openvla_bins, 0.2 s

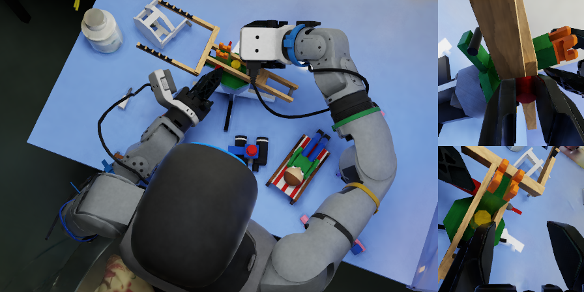R 47 -180 874, -67 -17 72, 2 -98 -21, 45. L -5 -131 898, 59 -76 28, 38 -5 -93, 15. Camera 1008, 0 -22 -98

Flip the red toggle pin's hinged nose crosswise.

128 127 128 129 129 127 144 128 128 128 128 128 128 0
